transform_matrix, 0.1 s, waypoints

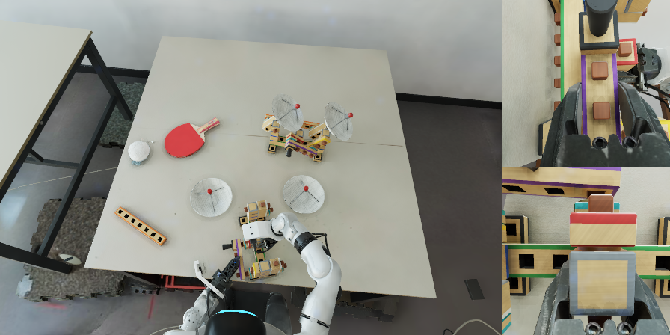R 309 -32 66, -13 47 -87, 97 25 -1, 31. L 242 31 64, 83 -55 0, 1 1 100, 31. Camera 65 -12 1050, 47 2 -88, 6 -100 1
right matrix: -0.210 0.968 -0.133 0.309 0.845 0.249 0.473 -0.032 0.491 -0.013 -0.871 0.066; gripper: 0.031
left matrix: 0.553 0.008 0.833 0.242 0.833 0.009 -0.553 0.031 -0.012 1.000 -0.002 0.064; gripper: 0.031

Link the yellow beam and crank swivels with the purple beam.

right matrix: -0.214 0.966 -0.146 0.309 0.838 0.258 0.481 -0.033 0.502 -0.019 -0.865 0.067; gripper: 0.000
left matrix: 0.540 0.007 0.842 0.242 0.842 0.007 -0.540 0.030 -0.010 1.000 -0.002 0.064; gripper: 0.000
